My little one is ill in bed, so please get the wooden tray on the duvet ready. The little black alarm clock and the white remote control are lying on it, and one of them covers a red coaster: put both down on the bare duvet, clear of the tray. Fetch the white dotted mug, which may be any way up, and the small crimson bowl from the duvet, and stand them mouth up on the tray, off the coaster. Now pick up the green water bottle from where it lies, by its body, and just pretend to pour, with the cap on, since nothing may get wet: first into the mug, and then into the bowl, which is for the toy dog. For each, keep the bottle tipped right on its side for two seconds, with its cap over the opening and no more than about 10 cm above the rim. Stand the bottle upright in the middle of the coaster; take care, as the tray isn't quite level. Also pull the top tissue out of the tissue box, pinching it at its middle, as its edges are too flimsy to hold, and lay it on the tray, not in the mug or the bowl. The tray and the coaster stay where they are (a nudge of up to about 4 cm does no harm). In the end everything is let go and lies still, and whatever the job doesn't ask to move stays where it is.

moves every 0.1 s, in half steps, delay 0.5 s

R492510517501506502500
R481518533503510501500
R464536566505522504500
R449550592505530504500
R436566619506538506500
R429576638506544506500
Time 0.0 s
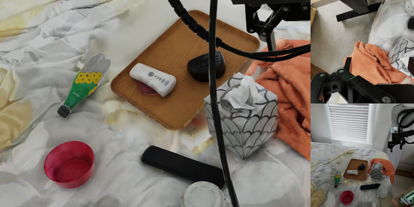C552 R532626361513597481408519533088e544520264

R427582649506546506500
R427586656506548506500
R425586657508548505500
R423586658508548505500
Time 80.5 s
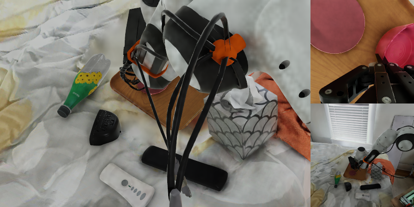C552 R471711447497594535515466593003e510582341

R501444487500500500540
R506406472499498498540
R510374456497498499536
R520340442493494497526
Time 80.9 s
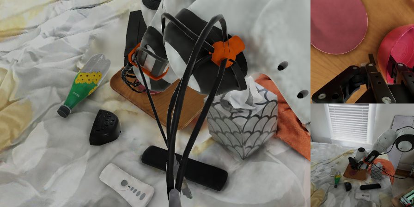C552 R471713447497594535515466593033e510582341

R529318430491492496517
R539306423487488494508
R543304415487484494500
R554314399482474495500
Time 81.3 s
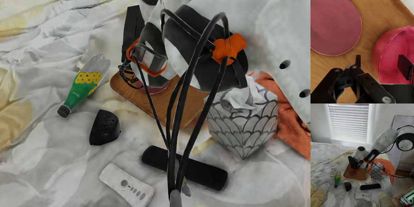C552 R470707448496593537515464592066e511579340

R562326385480468494500
R585376355473452491500
R604418329469440489500
R616456310468432487500
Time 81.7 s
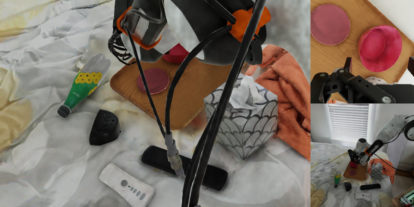C552 R471683446495593537514464592088e515562334

R617474301468430487500
R615478301470428486500
R610474301471426485500
R598476319474434486500
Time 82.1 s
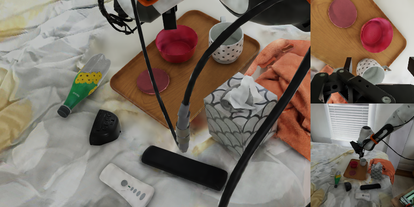C552 R478661436494595529498471596088e525543324

R587482335478440488500
R565498371483456492500
R548512400487466494500
R531516430491478496500
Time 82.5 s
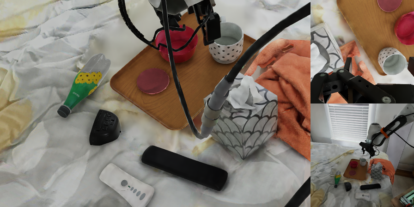C552 R494658414495599513465486593088e536531314

R520514454494484499500
R514504470497488499500
R510498479500492500500
R508494483500492500500
